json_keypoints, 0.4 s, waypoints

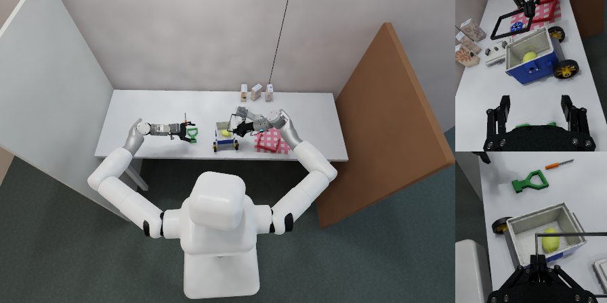R 524 -91 132, 19 74 -65, 97 -26 0, 2. L 518 131 141, 18 -89 -43, -89 3 -45, 70. Camera -180 -25 1245, 46 -2 -89, -3 -100 1
{"right": {"points": [500.7, -179.8, 210.2, 513.3, -88.6, 132.4, 534.8, -94.4, 132.3]}, "left": {"points": [495.8, 237.3, 192.7, 477.6, 132.4, 121.4, 558.1, 129.8, 161.6]}}

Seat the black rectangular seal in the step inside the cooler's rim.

{"right": {"points": [508.4, -148.7, 208.9, 501.0, -56.7, 131.5, 521.0, -57.2, 131.5]}, "left": {"points": [496.1, 237.8, 192.2, 477.7, 133.0, 120.7, 558.4, 130.2, 161.1]}}
